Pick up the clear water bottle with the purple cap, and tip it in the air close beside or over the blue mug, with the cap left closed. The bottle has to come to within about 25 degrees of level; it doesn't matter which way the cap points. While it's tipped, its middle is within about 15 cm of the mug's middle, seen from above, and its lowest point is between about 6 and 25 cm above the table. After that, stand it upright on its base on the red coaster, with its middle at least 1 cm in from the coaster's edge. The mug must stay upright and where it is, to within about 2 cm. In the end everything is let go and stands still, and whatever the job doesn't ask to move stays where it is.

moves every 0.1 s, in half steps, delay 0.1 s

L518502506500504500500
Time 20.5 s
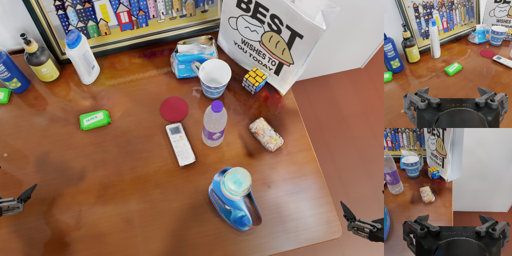C568 R599706293483557580598499522103e585669147 L398706308533557575591502458102e415679175

L535504511502508498500
L572508526502516496500
L599512535504522496500e481500516
L617514540504528496500e476502524
L623514539505530492500
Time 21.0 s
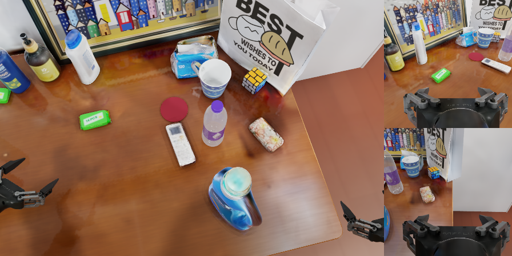C568 R599706293483557580598499522103e585669147 L417708315546554570584500445102e413681179

L623512541505528492500
L617516538504526494500
L617516540504528496500
L617516540504528496500e472516566
L617518540504528494500
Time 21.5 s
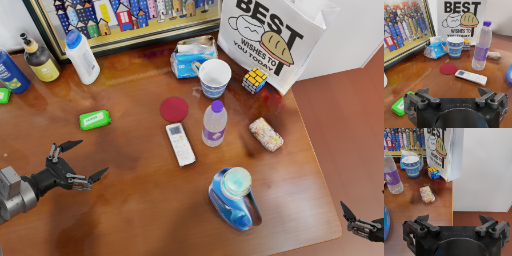C568 R599706293483557580598499522103e585669147 L449711325565548559567500426102e409685193

L617520538503528494500
L615520540503526494500
L613518540504526494500
L613522540504528494500
L613524540504528496500
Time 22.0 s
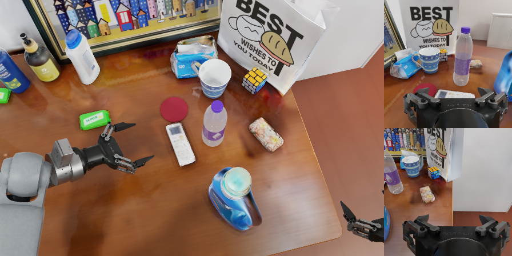C568 R599706293483557580598499522103e585669147 L480715335581541542546500411102e408691214

L605524537502526496500
L598524530503526494500
L564522524502518496500
L539520515500510498500
L515514507
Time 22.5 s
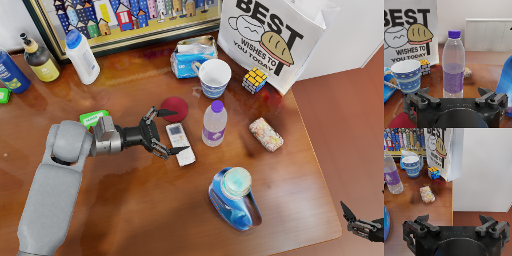C568 R599706293483557580598499522103e585669147 L500719341589537527529501404102e414695232

L506506503
L498504500
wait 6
L516508503
L534514507
L571524514
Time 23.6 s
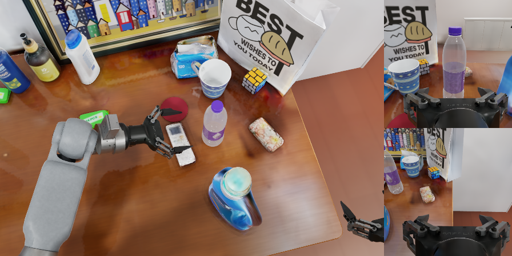C568 R599706293483557580598499522103e585669147 L504721342589537527528501404102e417697235

L592532522
L593530520
L575528518
L549520514
L532514507
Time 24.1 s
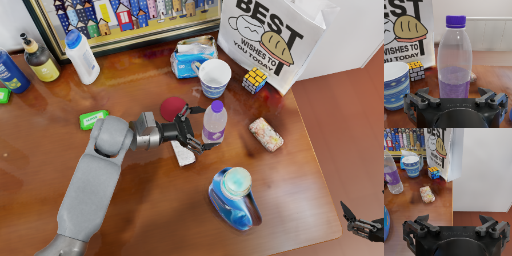C568 R599706293483557580598499522103e585669147 L524728346589537526528501404102e427700241

L511506507500500500460
L506500503500500500460
L502498502500500500460
L502498500500500500460
L502498500500500500460
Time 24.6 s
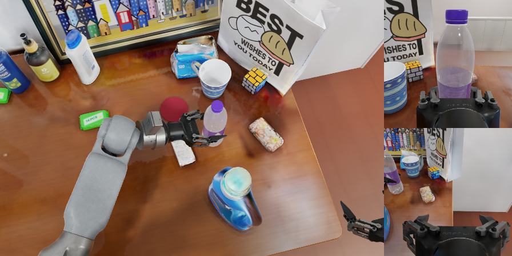C568 R599706293483557580598499522103e585669147 L525729347589537526528500404060e429700242

L502498500500500500460
L502498500500500500460
L502498500500500500460
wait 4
L500488500
L500476500
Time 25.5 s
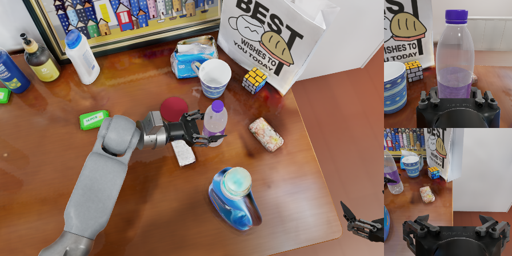C568 R599706293483557580598499522103e585669147 L525729347589538526528500404060e429700243

L502442504498498498490
L503414508496496496490
L524398530487490489490
L540404546477484484490
L559430563472478480490
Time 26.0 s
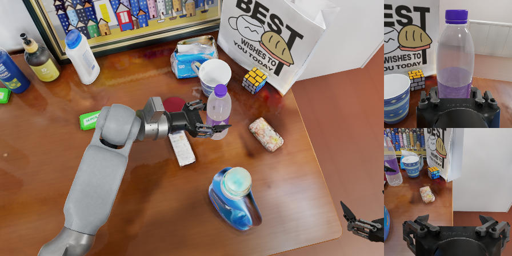C568 R599706293483557580598499522103e585669147 L529712352588537529535487407060e433700247

L566458574468476477490
L570484574464476477490e566494550
L566492574464476479490e498474566
L551502559463478481490
L536510543463480483490
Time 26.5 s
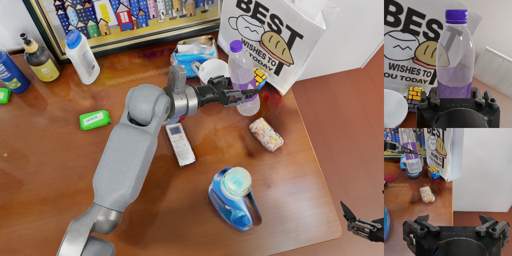C568 R599706293483557580598499522103e585669147 L546705371588529538548452426060e443699258

L518512526463478483490e476484522
L507502513465478481490
L499500506465478481490
L502492502466476479490e506512478
L500490500466476479490
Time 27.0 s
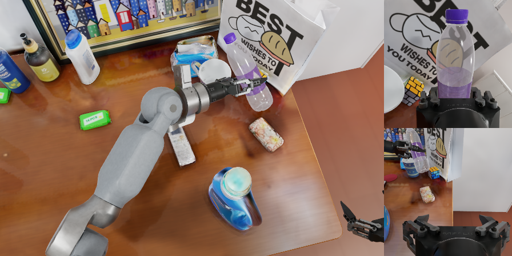C568 R599706293483557580598499522103e585669147 L548708375583530547551425458060e441697260

L500490500466478477490
L500488502466478475490e528516472
L496490504466476477490e524512476
L498490502468476479490
L502488502468478479490
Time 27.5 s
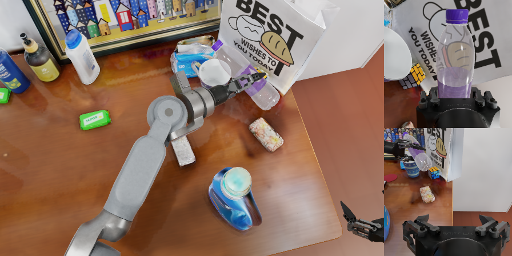C568 R599706293483557580598499522103e585669147 L547709375577532554541409495060e447701254

L500486502477484484490e503502494
L496488504487488489490e473496506
L496496502494496496490
L504492498
L500492502
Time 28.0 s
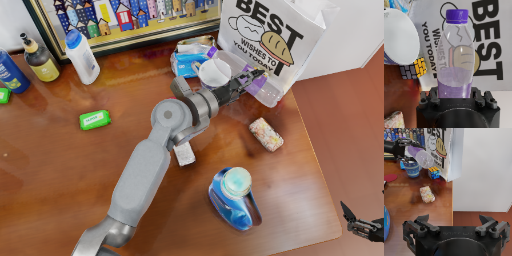C568 R599706293483557580598499522103e585669147 L547708375575533557534406510060e449702252

L500494502
L500494502
L500494502
hold
hold
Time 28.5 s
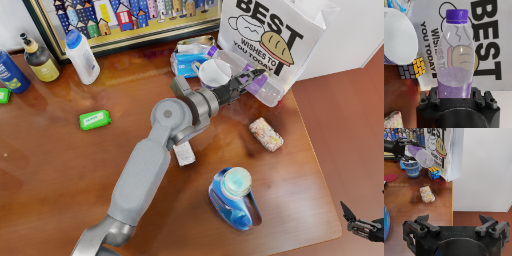C568 R599706293483557580598499522103e585669147 L547707375576533557533406510060e448701253

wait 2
L498500500506502504490
L500500500509504507490
L500502500521510518490e443482529
L502502498530514525490e424472542
L496502500534516529490
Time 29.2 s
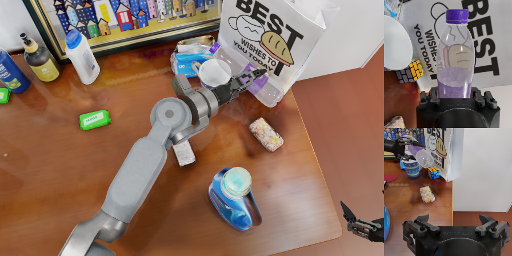C568 R599706293483557580598499522103e585669147 L547706376576532557542410495060e440698257

L501500494534516529490
L483478491536516529490e429462534
L467460485536518529490e411450535
L437444489536518529490
L419440485536518527490
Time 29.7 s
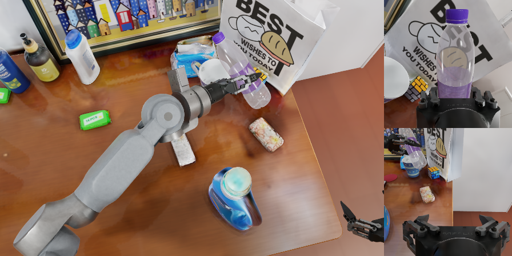C568 R599706293483557580598499522103e585669147 L540701373576535555560429462060e420687264

L398450493538516527490
L394462497536516527490e388414498
L391482503536516529490e394408493
L387496506537516531490
L393526505534516529490
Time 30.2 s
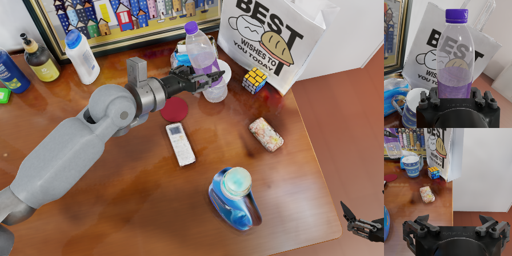C568 R599706293483557580598499522103e585669147 L512693373576536555565463434060e397671263

L397546507534516527490
L417584507532514529490
L433608506530512529490
L464616499520510520490
L474612504513504513490e521538490
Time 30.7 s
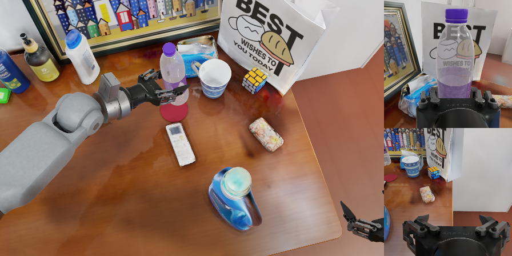C568 R599706293483557580598499522103e585669147 L495711373575537555560497420060e389664258

L488594503505502506490e527542492
L492576501
L491546507
L496536500
L498520500
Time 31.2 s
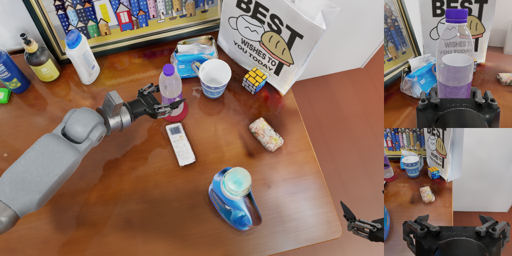C568 R599706293483557580598499522103e585669147 L494727374575537555559500419060e393670257

L498516500
L498508500
L500506500
hold
hold
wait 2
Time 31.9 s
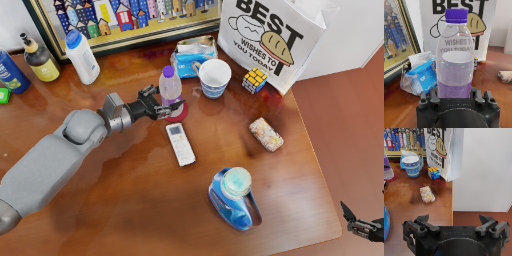C568 R599706293483557580598499522103e585669147 L493728374575538555559500419060e393671257

hold
hold
hold
hold
L500500500500500500540
L500500500500500500540
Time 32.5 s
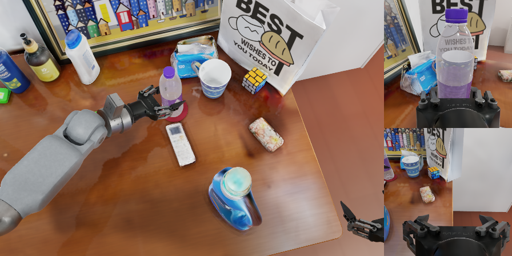C568 R599706293483557580598499522103e585669147 L493729374575538555559501419063e393671257

L500500500500500500538
L498500500500498500519
L498500500500498500506
hold
hold
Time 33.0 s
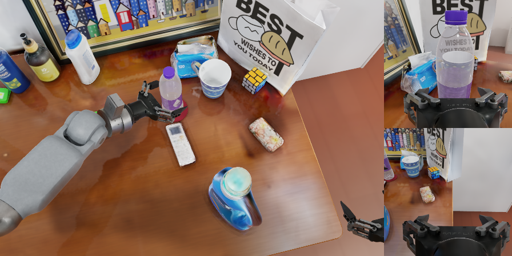C568 R599706293483557580598499522103e585669147 L493728374574537556560501420101e392670256

hold
L489496491
L479490484
L455474468
L440460453
L432452448
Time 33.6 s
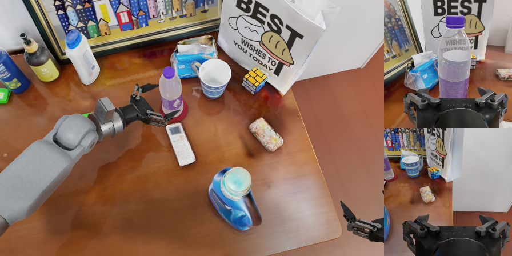C568 R599706293483557580598499522103e585669147 L484725368574538556560501420101e387665251

L440448447
L457460460
L476474474e482474474
L495486488e495496486
L498494496
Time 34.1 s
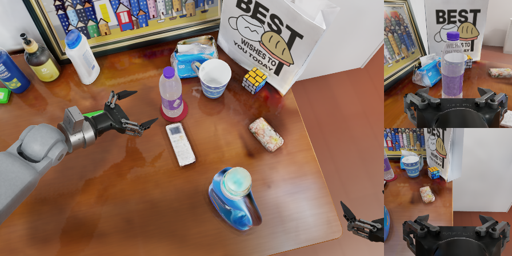C568 R599706293483557580598499522103e585669147 L474716359574538556560501420101e378654243

hold
hold
hold
hold
hold
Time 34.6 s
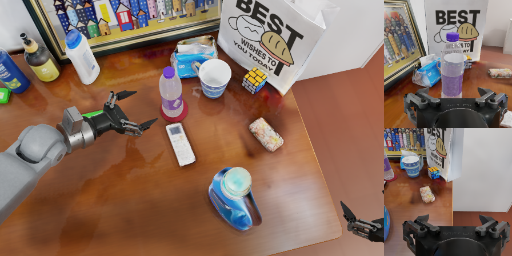C568 R599706293483557580598499522103e585669147 L474716359574538556560501420101e377654242

hold
hold
hold
hold
hold
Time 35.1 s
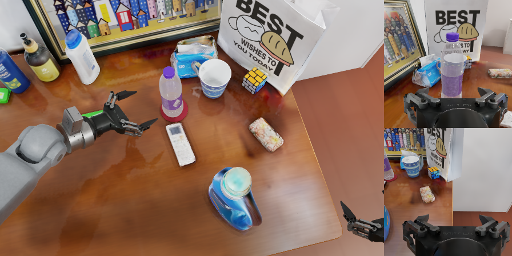C568 R599706293483557580598499522103e585669147 L474716359574537556560501420101e377654242

hold
hold
hold
hold
hold
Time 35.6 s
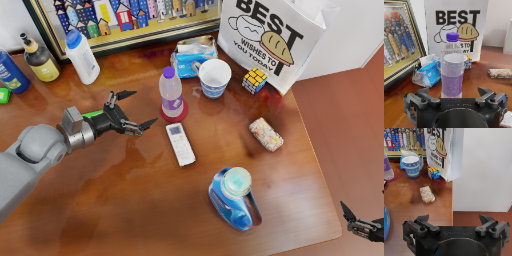C568 R599706293483557580598499522103e585669147 L474716359574537556560501420101e377654242

done
